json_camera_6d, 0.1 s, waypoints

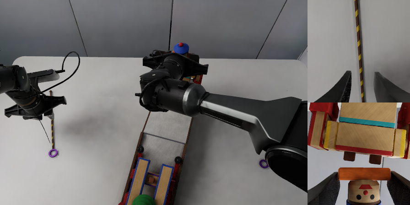R 75 -125 624, 31 -46 83, -95 -17 26, 60. L -344 41 714, -5 43 90, 96 -24 17, 27. Camera 665, 0 -58 -81
{"right": {"position": [0.075, -0.125, 0.624], "rotation": [-0.025, 0.870, 0.493, -0.950, -0.175, 0.260], "gripper": 0.060}, "left": {"position": [-0.344, 0.041, 0.714], "rotation": [-0.286, -0.870, 0.402, 0.957, -0.237, 0.170], "gripper": 0.027}}

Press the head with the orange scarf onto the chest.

{"right": {"position": [0.072, -0.113, 0.639], "rotation": [-0.012, 0.879, 0.477, -0.952, -0.156, 0.264], "gripper": 0.045}, "left": {"position": [-0.344, 0.042, 0.714], "rotation": [-0.287, -0.870, 0.401, 0.956, -0.237, 0.170], "gripper": 0.026}}
